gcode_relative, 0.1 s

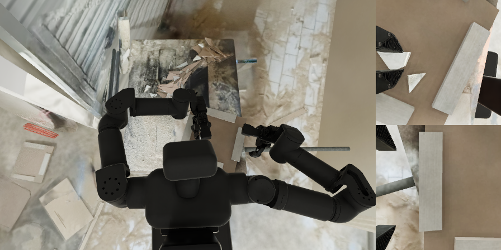R 237 -331 38, 5 16 -98, 95 -30 0, 108. L 272 -75 28, -34 -6 -94, -19 98 0, 29. Camera -17 -7 1164, 30 0 -95, -2 -100 -1

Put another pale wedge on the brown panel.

T2 G91 G1 X-0.6 Y-0.1 Z-1.8 A0.0 B0.0 C0.0 S0.0
